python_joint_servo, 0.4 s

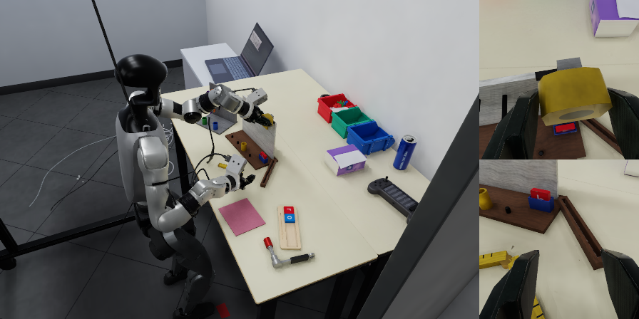R joints -1 -27 3 -31 24 37 14, 307 -110 71, 82 48 -31, 50 -87 -1, 46. L joints -81 7 -15 22 -87 60 80, 428 3 194, 80 -5 -60, -5 -100 1, 48. Camera -80 -961 913, 30 71 -64, 92 -39 0
right.servo_j([-0.017, -0.465, 0.047, -0.547, 0.421, 0.652, 0.240])
right.gripper.move(0.046)
left.servo_j([-1.407, 0.123, -0.254, 0.385, -1.510, 1.043, 1.393])
left.gripper.move(0.048)

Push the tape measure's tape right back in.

right.servo_j([-0.011, -0.468, 0.043, -0.554, 0.419, 0.654, 0.240])
left.servo_j([-1.412, 0.133, -0.254, 0.382, -1.496, 1.040, 1.399])
left.gripper.move(0.006)
